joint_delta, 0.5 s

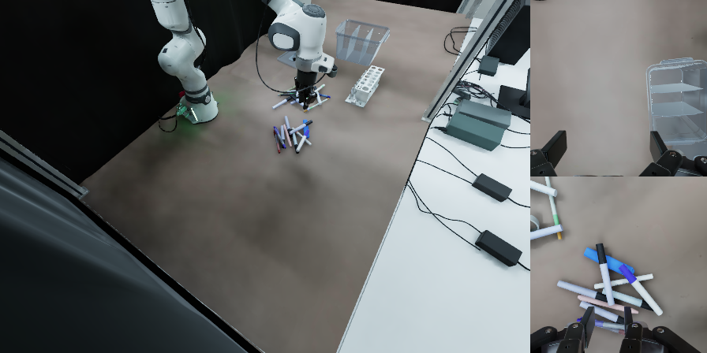R joints 12 3 1 -128 2 130 -48, 511 -406 194, -3 2 -100, 85 -53 -4, 34. L joints 5 -1 -9 -90 4 88 1, 550 524 478, -1 7 -100, -7 -99 -7, 88. Camera 854 -1146 862, -34 44 -83, 83 55 -6

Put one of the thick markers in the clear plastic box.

R512529510426477616430501
